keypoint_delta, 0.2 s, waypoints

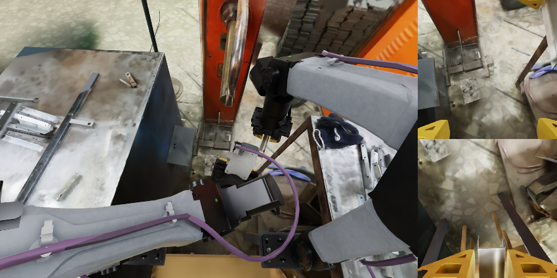R 171 468 246, 13 99 -2, 90 -12 -41, 18. L 72 464 151, 24 67 71, 94 3 -34, 55. Camera 539, -1 89 45, 100 1 0

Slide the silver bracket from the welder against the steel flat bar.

R500500500506499497495500503 L529478486526472504521481516
